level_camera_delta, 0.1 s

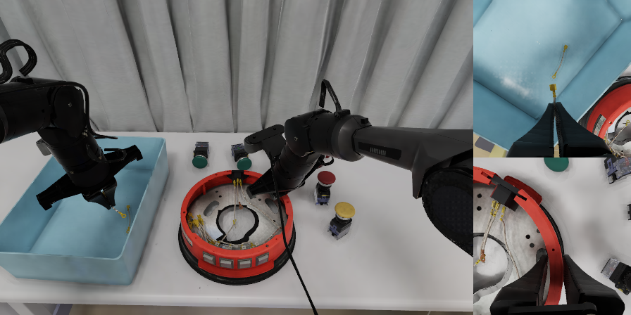R 82 491 454, -12 94 32, 88 -5 47, 17. L -226 425 372, 3 99 14, 79 -11 61, 1. Camera 552, 0 66 75, 100 1 0

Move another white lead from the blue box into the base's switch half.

R503504497497503500495 L501499501500499500499
